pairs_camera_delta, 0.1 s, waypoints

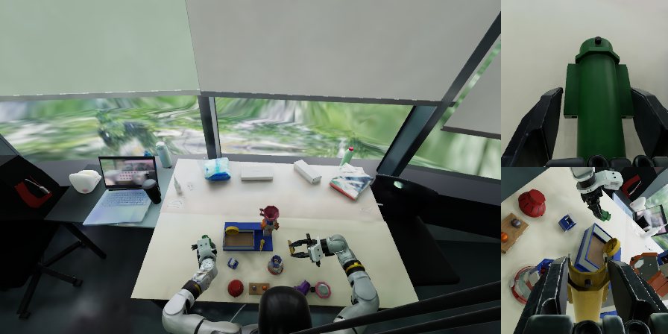R 160 315 852, -93 23 29, -21 -97 9, 29. L -198 354 1012, -25 -22 94, 95 -23 20, 48. Camera 1016, 0 -70 -71

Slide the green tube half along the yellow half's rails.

R: position x=-10 y=-11 z=-8 rotation rx=-15.3 ry=-5.0 rz=+13.5 grip=-29 | L: position x=+43 y=-5 z=-43 rotation rx=+5.7 ry=+19.4 rz=+3.7 grip=-43
